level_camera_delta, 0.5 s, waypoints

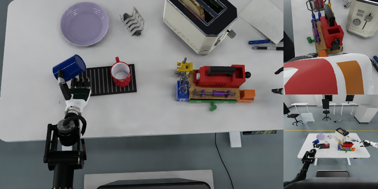R 442 910 293, -77 59 23, 28 0 96, 54, tips -52 97 198, -57 168 213, -55 106 159, -75 108 152, -96 111 146. L -268 975 351, -54 -18 82, 26 90 36, 68, tips 33 93 188, 36 190 197, 42 129 142, 58 138 132, 77 146 123. Camera 1075, 0 97 26, 100 0 0

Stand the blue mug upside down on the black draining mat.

R500500500500500500506t500501500i500499500 L523506505494483436491i500500500r500500500
